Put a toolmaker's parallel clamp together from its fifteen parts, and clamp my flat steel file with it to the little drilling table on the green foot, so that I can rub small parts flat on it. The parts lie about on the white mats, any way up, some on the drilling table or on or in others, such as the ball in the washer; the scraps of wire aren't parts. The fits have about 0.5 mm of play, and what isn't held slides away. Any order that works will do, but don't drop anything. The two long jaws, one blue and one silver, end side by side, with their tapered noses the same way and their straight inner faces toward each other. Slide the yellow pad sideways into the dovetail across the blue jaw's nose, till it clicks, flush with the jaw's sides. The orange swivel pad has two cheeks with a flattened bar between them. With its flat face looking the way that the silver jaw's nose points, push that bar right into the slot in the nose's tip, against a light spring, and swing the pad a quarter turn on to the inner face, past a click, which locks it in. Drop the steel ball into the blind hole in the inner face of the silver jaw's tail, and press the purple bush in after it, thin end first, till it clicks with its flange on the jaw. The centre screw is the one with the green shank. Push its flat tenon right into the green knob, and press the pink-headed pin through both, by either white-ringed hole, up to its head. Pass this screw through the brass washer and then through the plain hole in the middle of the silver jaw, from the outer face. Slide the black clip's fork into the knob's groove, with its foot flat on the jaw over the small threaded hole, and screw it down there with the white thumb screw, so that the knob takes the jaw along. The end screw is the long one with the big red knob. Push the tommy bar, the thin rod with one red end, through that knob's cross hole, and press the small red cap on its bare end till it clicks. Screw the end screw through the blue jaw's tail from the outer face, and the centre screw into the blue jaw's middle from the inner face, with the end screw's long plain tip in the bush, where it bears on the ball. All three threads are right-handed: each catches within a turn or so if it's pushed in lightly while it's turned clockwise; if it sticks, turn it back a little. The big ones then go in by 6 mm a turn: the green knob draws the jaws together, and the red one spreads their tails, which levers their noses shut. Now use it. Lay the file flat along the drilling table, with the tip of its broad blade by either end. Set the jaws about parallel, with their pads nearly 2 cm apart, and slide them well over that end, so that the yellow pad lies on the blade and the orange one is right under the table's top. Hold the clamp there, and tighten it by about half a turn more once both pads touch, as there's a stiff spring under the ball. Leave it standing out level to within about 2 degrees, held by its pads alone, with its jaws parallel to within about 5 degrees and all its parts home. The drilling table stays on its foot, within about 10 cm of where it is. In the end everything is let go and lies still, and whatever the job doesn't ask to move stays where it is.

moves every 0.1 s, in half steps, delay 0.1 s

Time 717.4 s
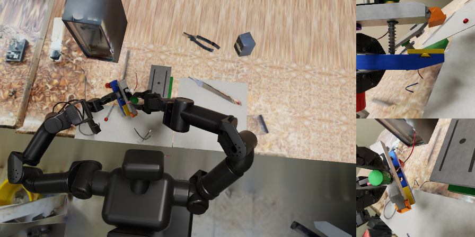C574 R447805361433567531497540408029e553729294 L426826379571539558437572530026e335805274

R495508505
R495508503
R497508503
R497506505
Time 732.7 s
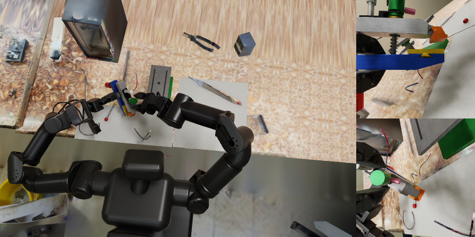C574 R445811362434566535453499412034e552732299 L426827379571539558437571530026e335805274

R500500500498500500471
R500500500500500500471
R500500500500500500471
hold
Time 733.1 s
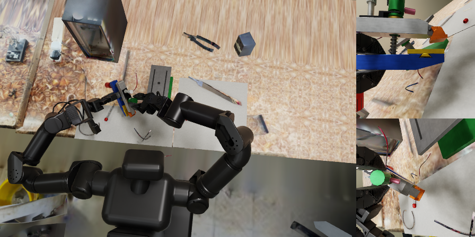C574 R445811362434567534453499412030e552732299 L426827379571539558437571530026e335805274

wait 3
R500498502490510506490
R497496503479522512490
R497496503453546524490
R500500500500500500490
R500500500500500500490
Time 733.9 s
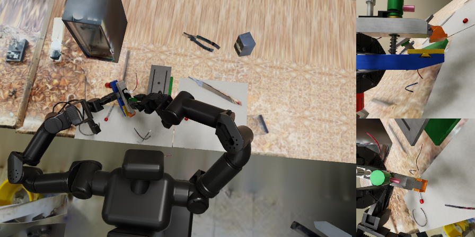C574 R445810362434567534441481422030e552733299 L426827379571540558436571530026e335805274

R498498498484516507490
R500500500493508505490
hold
hold
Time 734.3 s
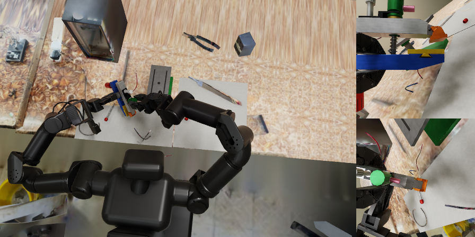C574 R445810362434567534438478425029e552734300 L426827379571540558437571530026e335805274

hold
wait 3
R497496503498498498490
R497494505495498493490
R494492509491502494490
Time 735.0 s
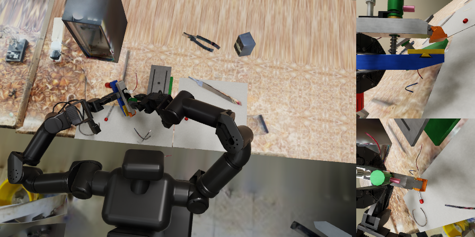C574 R445810362435568533438477425029e552733300 L426827379571540558437571530026e335805274

R494490509488506497490
R494492507483516504490
R497494505479524510490
R499498504479526512490
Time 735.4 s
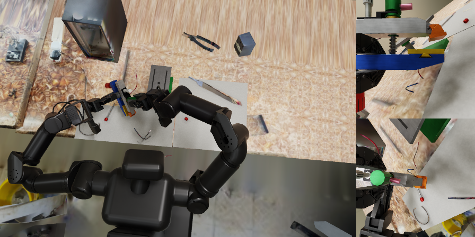C574 R444809363437572530432469433029e548732301 L426826379571539558437572529026e335805274

R501498504479528512490
R501498504476528513490
R499498504476526513490
R501498504477526511490
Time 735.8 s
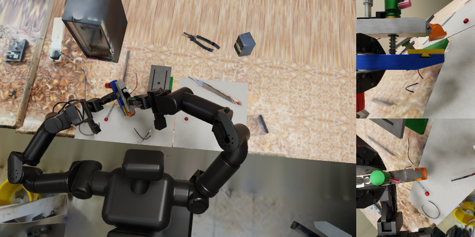C574 R444809363437572530424453454029e549733301 L426826379571539558437572529026e335805274

R499498504477528511490
R499498504488516508490
hold
R500496502
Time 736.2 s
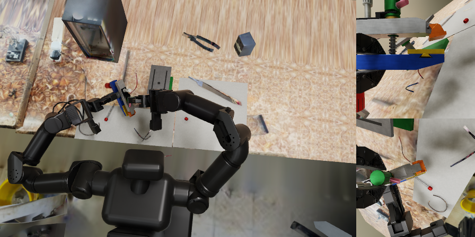C574 R444809363438572531422444471029e550734302 L426827379571539558437571529026e335805274

R500496502
R500496502
R500496502
R500496502
R500496502
R500496502
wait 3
R500498502490512506490
R500498502479524510490
R500502500463542518490
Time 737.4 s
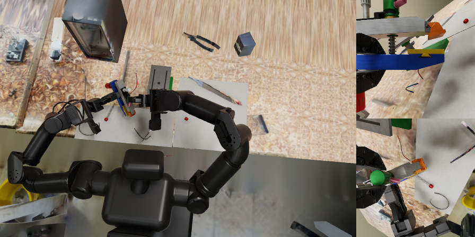C574 R444809364437571531422441479029e551734301 L426826379572539558437572530026e335805274

R500504500451556524490
R500504500447560527490
R498502498447558527490
R497502497449558527490
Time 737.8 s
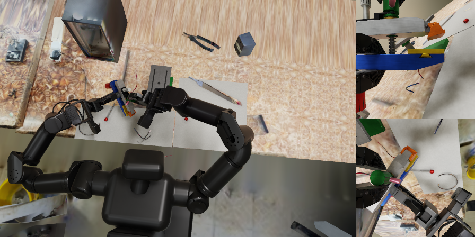C574 R444809364437571531437430533030e554736301 L426826379571539558437571530026e335805274

R497500497449558525490
R497498497449558525490
R494498499449558527490
R495498497463544520490
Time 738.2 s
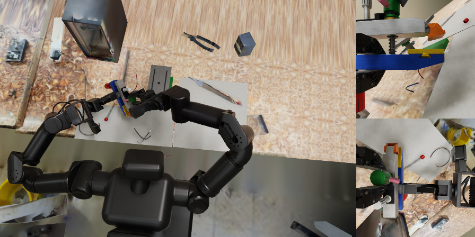C574 R444810364437572531476445580030e555738302 L426826379571539558437571529026e335805274

R495496497474530515490
R494496499465540519490
R494496501453554526490
R492496500449558527490
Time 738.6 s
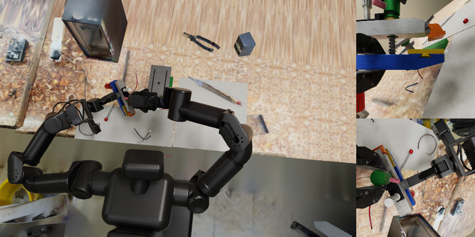C574 R444810364437572531511469594030e555739303 L426826379571539558437572530026e335805274

R491496502449558527490
R491494502449558527490
R493494503449558527490
R493494505448558529490
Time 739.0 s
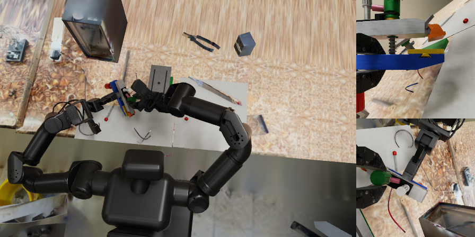C574 R444810363438572531555512583030e555741304 L426827379571539558437571530026e335805274

R494496507448560529490
R497498505462546522490
R498498502476532515490
R498498502488516509490
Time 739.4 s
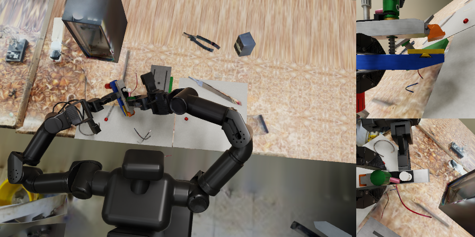C574 R444810363438572531575544549030e557745305 L426826379571539558437572530026e335805274

R497498503497504503490
R495498503
R495496503
R495496503
R495496503
R495496503
R495496503
R495496503
R498496502
R498498502
R498498502
R498500500501500504490
R500502498503502505490
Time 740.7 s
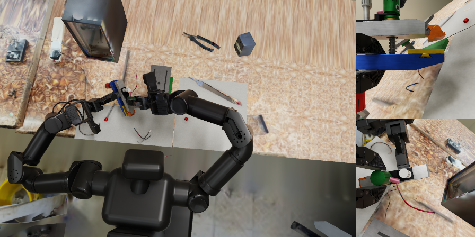C574 R444810363437572531576548544030e558746305 L426827379571540558436571529026e335805274

R503504495
R504504493502500502490
R504506493503500503490
R504506493
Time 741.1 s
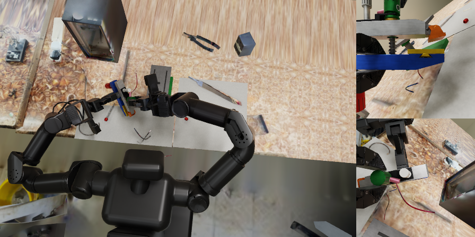C574 R444810363436569533576548544029e560747305 L426826379571539558437571530026e335805274

R504508493501502504490e516522500
R502508492e516522500
R501506494500500502514
R501504496500498500511
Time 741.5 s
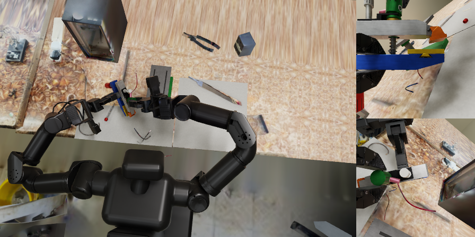C574 R444811362435567535575549544030e562750304 L426827379571540558437571530026e335805274

R501504496500498500509
R501506494
R502508492
R500508492
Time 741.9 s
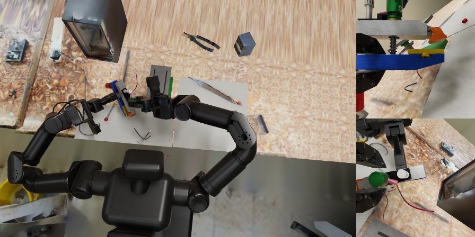C574 R444811363435567535575549545039e563750304 L426827379571540558437571530026e335805274

R500508492
R500508492
R500510492
R500510492
R500508492
R500508492
R500508492
R501508494
R501506494
R501506496
R501504496
R501504496
R501504496
R501504496
R501504496
R500504498
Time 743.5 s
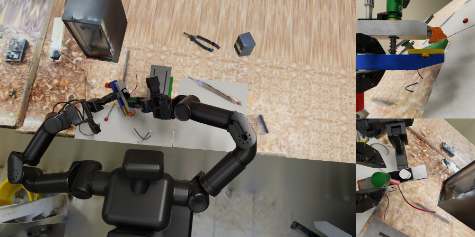C574 R444811362434567535574549545039e563750304 L426827379571540558437571530026e335805274

R502504498
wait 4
R499502504496498499500
R499500506494496499500
R497498512494494501500
R496498507528464486500
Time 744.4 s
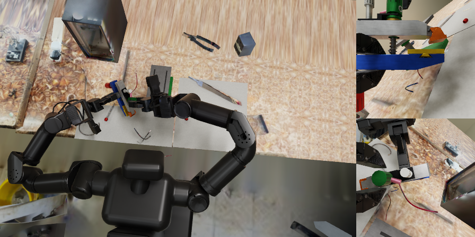C574 R444812362434569531574550545039e562749305 L426827379571540558437571530026e335805274

R499498506562436473500
R498494502571426469500
R496492501571426467500
R494494499550448477500
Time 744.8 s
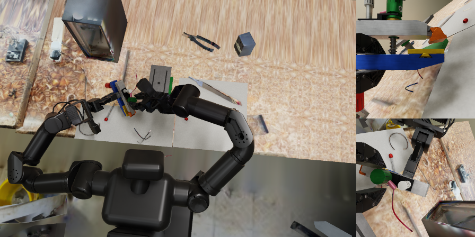C574 R445812364434568530549509587039e559747305 L426827379571540558437571530026e335805274

R495494495530468486500
R497496497546452480500
R498498498566432472500
R499500494569428469500
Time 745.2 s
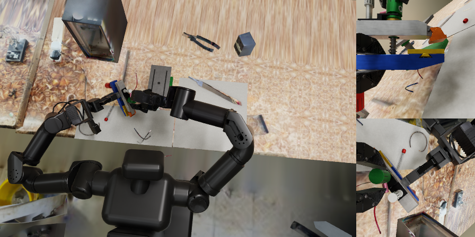C574 R444811364433568530512470595039e559745304 L426827379571540558437571530026e335805274

R501502496569428467500
R500500498549448476500
R502502498528468486500
R502500502544454479500
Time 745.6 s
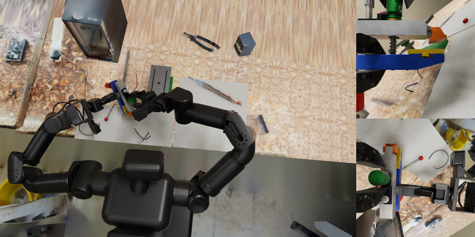C574 R444811363433569530465436569039e559744303 L426827379571540558437571530026e335805274

R502500502564434470500
R502502500571428467500
R502500502571426467500e487492505
R501498504549448476500e488496506
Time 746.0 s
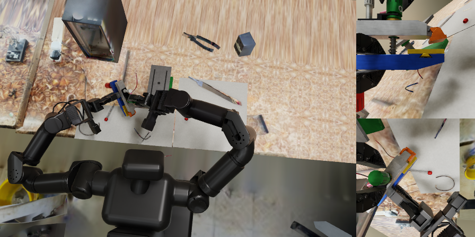C574 R444811363434569530430429509039e558742303 L426827379571540558437571530026e335805274

R498494508529470488500
R497496503545454482500
R498496502564432470500
R496494501571426467500
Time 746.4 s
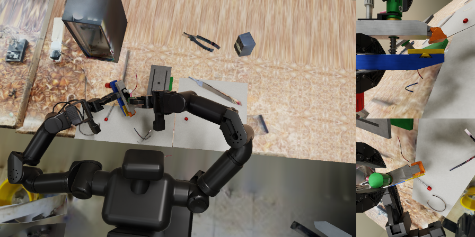C574 R445812363434569530426447459039e555741304 L426827379571540558437571530026e335805274

R496492501571426469500
R495494497539458482500
R497498495510490494500
R497498497
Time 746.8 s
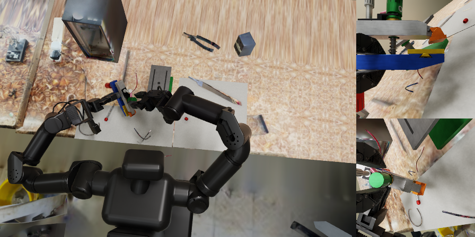C574 R444811364434569530444481419039e552737303 L426827379571540558437571530026e335805274

hold
hold
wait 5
R500500500500500500461
R500500500500500500461
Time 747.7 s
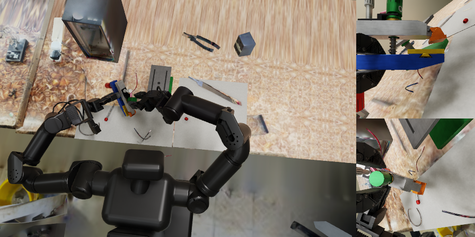C574 R444811363434569530445482419034e552737303 L426827379571540558437571530026e335805274

R500500500500500500471
R502500500500500500471
R502500500500500500471
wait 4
R500498502
R497496503
R495494505488512506490
R493494505479522510490
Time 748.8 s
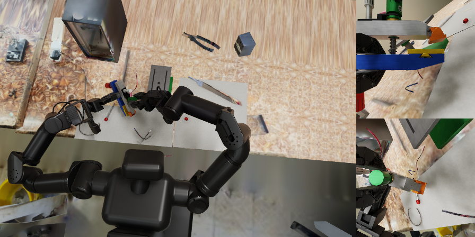C574 R444811363434569529443480420030e552737303 L426826379571539558437572530026e335805274

R494496507456546521490
R495498505438568531490 L500504498
R498500508431574533490 L500504498
R499502504431572533490 L501502496
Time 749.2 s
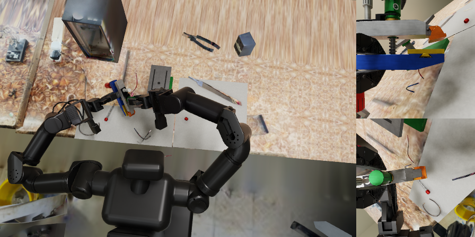C574 R443810364434569529426447460030e554740304 L426826379571539558437571530026e335805274

R499502504431574533490 L501502496
R500502502431574533490 L501504496
R498500500431572531490 L503504495
R496500499431572531490 L503504495
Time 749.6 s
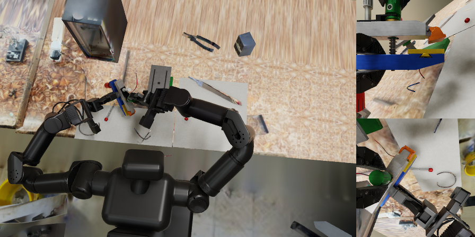C574 R443811365434569530440428534030e558744304 L425826379571539558436571529026e335805274

R495498497451550524490 L503504495
R497498497472530514490 L503504495
R497496497456546521490 L503504495
R494496499438566531490 L503502497
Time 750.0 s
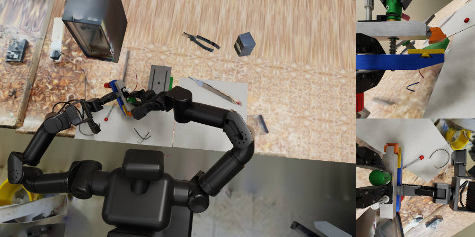C574 R443811364434569529473442576030e559746305 L426826379571539558436571529026e335805274

R494496501433572532490
R495494503433572532490
R493494503431572531490
R494496507431572533490
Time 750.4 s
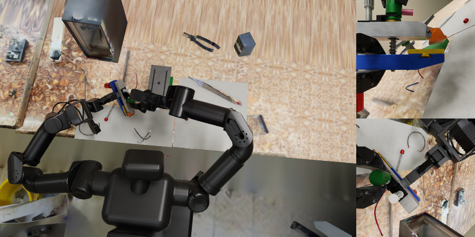C574 R443811363434569530530488595029e559748307 L426826379571539558437572530026e335806274

R494496507431572533490
R497496505431572533490
R497498503453550524490
R500502500474530515490
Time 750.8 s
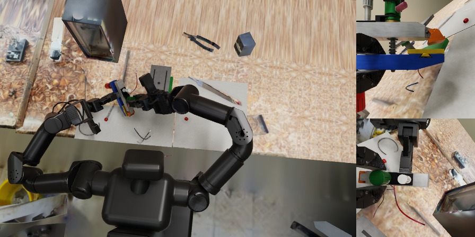C574 R443811364434569530569539561029e560753308 L426827379571539558437571529026e335805274

R498502498486516509490
R498500498493506505490
hold
hold
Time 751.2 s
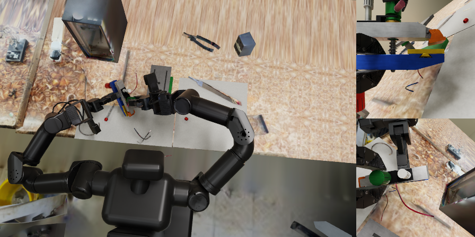C574 R443812363434569530572548550029e561755308 L426827379571539558437571529026e335805274

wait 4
R500500500
R502502498
R500502498500500500514
R500502498500500500511
R500500498500500500509
R501504496 L497498503
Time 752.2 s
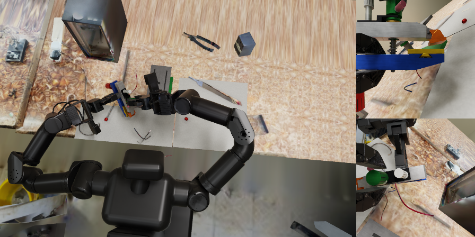C574 R443812364433568530572549549038e562755308 L426827378572540557437571530026e335805274

R501504496 L497498503
R501504496 L497498503
R501504496 L497498503
R501504496 L497498503
R501504496 L497498503
R500504498 L497498503
hold
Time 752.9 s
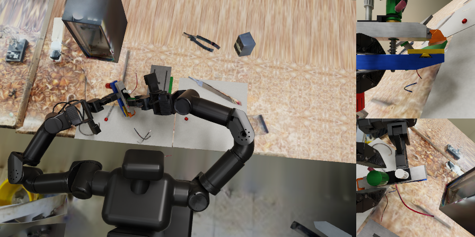C574 R443812363433568530572549549039e562755308 L426827378572540557437571530026e335806274

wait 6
R509492496
R518486494
R524478495
R524476493
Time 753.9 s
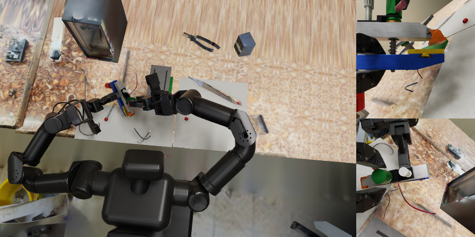C574 R446811363434569529572549549039e563755306 L426827379571540558437571530026e335806274

R522474493
R522476493
R522476493
R518480494
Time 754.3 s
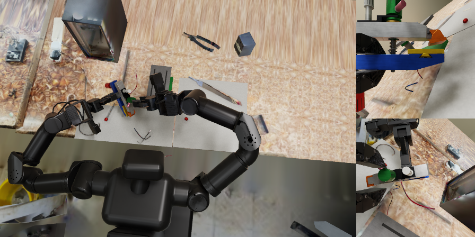C574 R450807361434569529572549549039e567754303 L426827379571540558437571530026e335806274

R518490500504498499512 L497496495498500498490
R524500503504496499512 L494492490499500496490
R527504506504498499510 L491492484497500495490
R530506511504498499500 L492494482
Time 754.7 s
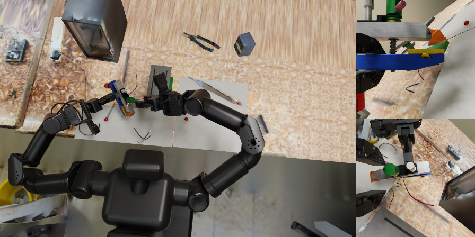C574 R455807361434569530572547551049e569754300 L425825378572538558438573529026e335807273

R527508506 L493494484497498497490
R529508509504498499500 L494494482497498495490
R529508509 L494494480497500495490
R527508506502498498500 L494496482
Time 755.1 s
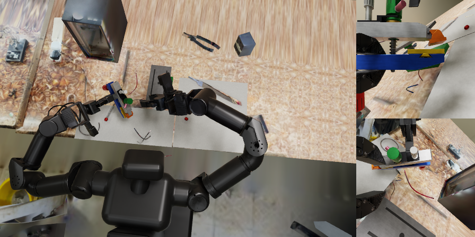C574 R460808362434568530571544555051e572755298 L423824375572537558440575527026e336810269

R527508506504498499500 L499496485495500495490
R527508508 L503496486494500492490
R527510506502498500500 L503498486494500492490
R527512506502498498500 L503498488494498492490
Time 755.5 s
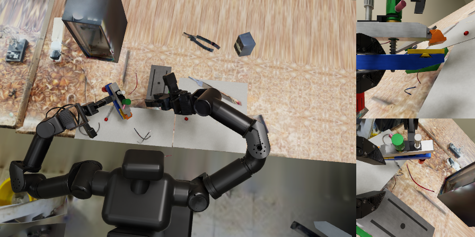C574 R466810364434568531570542557051e575757296 L422822373573536558443578524026e337811267

R529510509504498499500 L503498486494498492490
R527508508 L503496486496500491490
R529510509502498500500 L503496488496500491490
R529510509502498498500 L503498486494500492490
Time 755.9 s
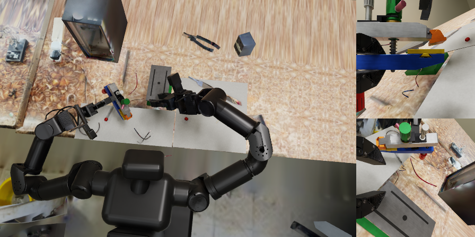C574 R471812365434568531569540560051e577758294 L422821372574533558447582520026e338813264

R529510509502500498500 L503498488494498492490
R527508508504498499500 L505498487494498492490
R527510506 L507496487494500492490
R527510506502498500500 L505496487494500492490
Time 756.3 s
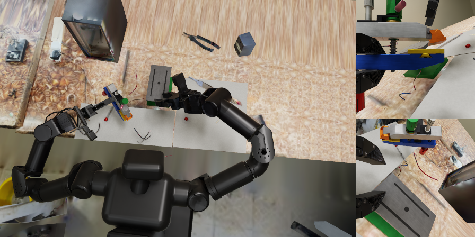C574 R476815366434568532569538562051e579760291 L422821370575531558452586516026e339815262

R529510509504498499500 L505496487494498492490
R529510509 L505498487494498492490
R527508506502498500500 L507496485496500491490
R527508508502498498500 L505496487495500493490
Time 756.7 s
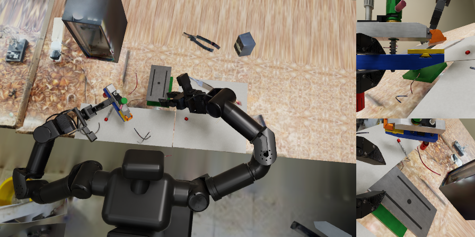C574 R482817368434568532568536564051e581762289 L422820368575530559456589512026e339816260

R529510509504500499500 L505496487494500492490
R527510508 L507496487494500492490
R527510506502498500500 L507498487494498492490
R527510506502496498500 L507496485494498492490
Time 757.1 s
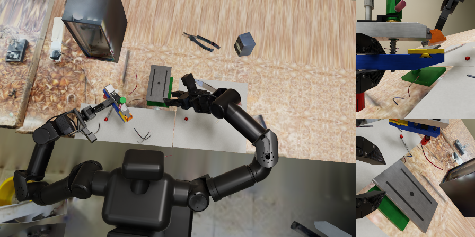C574 R487819369434567533567534566051e583763287 L422819367576528559461592507026e340817258

R529510509504498499500 L508496483494500492490
R529510509 L507498485494500492490
R527510506502498500500 L507498485494500492490
R527510508502498498500 L507498485494500492490
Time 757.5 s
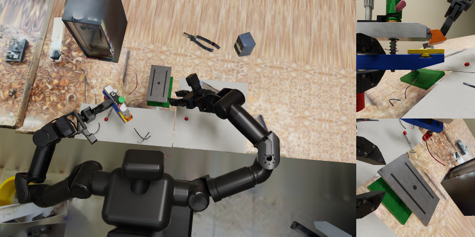C574 R492821371434567533566532568051e584765285 L422818366576526560466594503026e341818255

R527510508504498499500 L509496486495500493490
R527508506 L509496486494500492490
R529510507502500498500 L510496484494500492490
R529510509504498499500 L507498485494500492490
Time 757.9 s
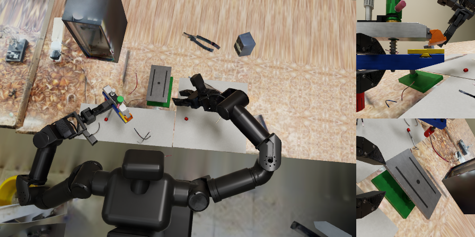C574 R498823372434567533565529570051e585766283 L422817364576524560471596498026e342819253

R527510508 L509498486494500492490
R529510509502500500500 L509498486494500492490
R529510509504498499500 L510496484494500492490
R527508508 L510496484494500492490
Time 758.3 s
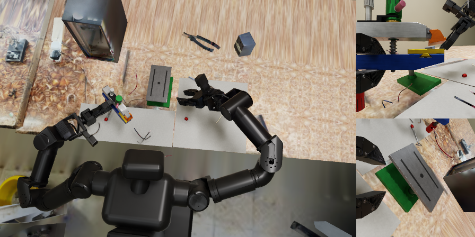C574 R503825373434567534564527572051e586767282 L423816363576523561476597493026e343820251

R527508506502498498500 L510496484495500493490
R529510509 L512498484495500493490
R529510509504500501500 L512498484494500492490
R527510508504498501500 L512496484494502492490
